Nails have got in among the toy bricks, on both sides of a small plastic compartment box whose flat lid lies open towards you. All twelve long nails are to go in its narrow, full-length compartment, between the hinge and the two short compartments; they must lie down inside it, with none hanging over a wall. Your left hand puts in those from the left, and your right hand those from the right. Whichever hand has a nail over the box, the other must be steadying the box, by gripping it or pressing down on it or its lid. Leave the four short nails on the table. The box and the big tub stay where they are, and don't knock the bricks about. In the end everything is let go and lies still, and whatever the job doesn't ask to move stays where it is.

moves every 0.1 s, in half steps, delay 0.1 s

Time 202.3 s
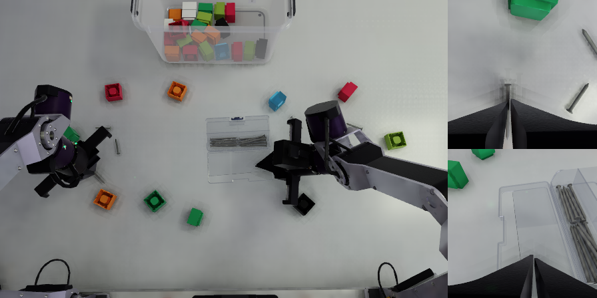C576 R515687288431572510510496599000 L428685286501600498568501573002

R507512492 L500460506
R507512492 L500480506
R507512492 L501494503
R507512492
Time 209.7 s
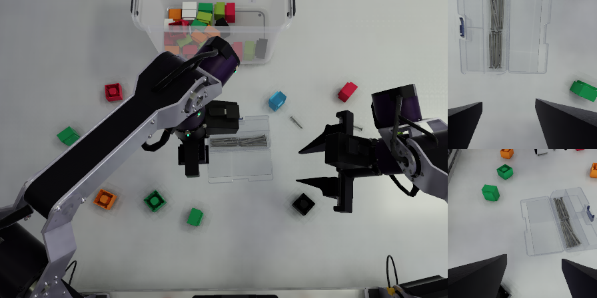C576 R531662282433574508511499599049 L486662294500600500506500400050

done
